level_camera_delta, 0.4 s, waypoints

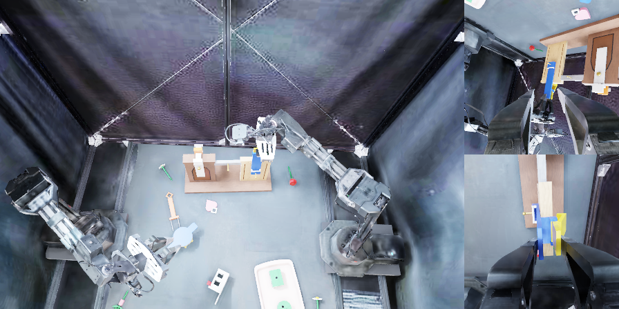R 101 992 503, -18 98 3, -1 -3 100, 23. L -164 969 183, 62 65 44, -72 24 65, 26. Camera 1267, 1 90 44, 100 -1 0

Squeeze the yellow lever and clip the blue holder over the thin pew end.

R500504498501500502477 L500500501500500500501
